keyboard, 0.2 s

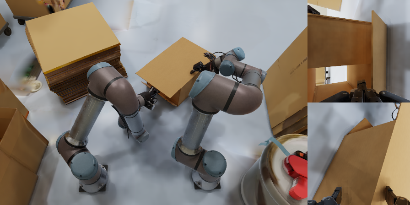R 273 1033 917, -62 76 16, -74 -64 19, 76. L 37 1113 855, 62 37 69, -26 93 -27, 1. Camera 1211, 1 82 57, 100 -1 0

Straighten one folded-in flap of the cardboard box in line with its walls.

L> a1 f11 k2 j2 x1
